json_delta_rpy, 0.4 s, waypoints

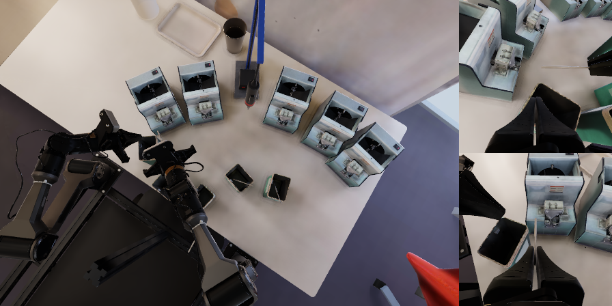R 197 113 176, 34 67 -66, 88 -47 -3, 2. L 176 216 158, 60 -43 -67, -40 -89 22, 0. Camera 171 -138 989, 15 9 -98, 55 -84 1

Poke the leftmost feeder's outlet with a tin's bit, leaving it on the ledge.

{"right": {"position": {"x": 28.7, "y": 3.3, "z": -26.6}, "rotation": {"roll": 2.8, "pitch": -3.2, "yaw": -1.5}, "grip": 0.00}, "left": {"position": {"x": -5.4, "y": 1.1, "z": 24.9}, "rotation": {"roll": 1.4, "pitch": -0.3, "yaw": 0.7}}}
